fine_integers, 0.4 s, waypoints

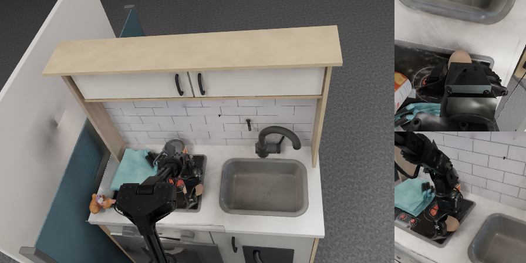R 282 9 94, 1 -1 -100, -98 -19 -1, 48. Camera -189 -227 984, 59 22 -78, 13 -98 -17
28172,936,9375,-24208,20019,-210,4784

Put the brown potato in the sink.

28138,807,8556,-24378,19960,-192,984
